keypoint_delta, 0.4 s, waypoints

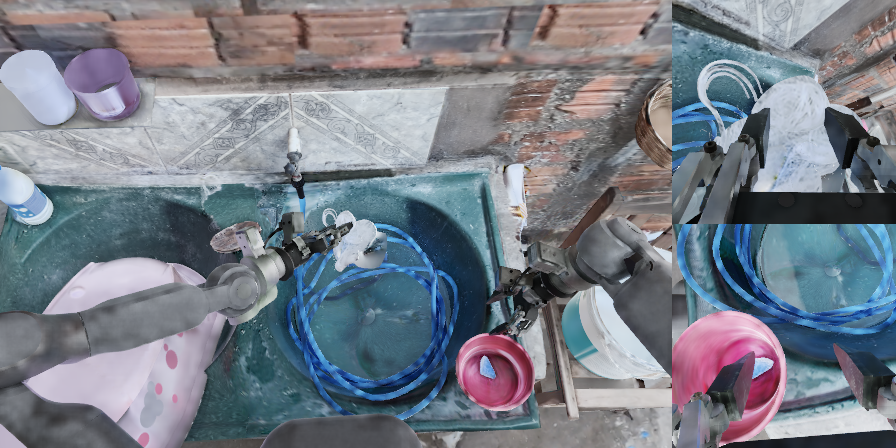R 297 1008 297, -42 90 -10, 10 16 98, 68. L 2 972 490, 68 38 63, 65 -71 -27, 43. Camera 1124, -1 89 45, 100 2 0

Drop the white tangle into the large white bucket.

R417468557441483555447439565 L500500500473530511528470489
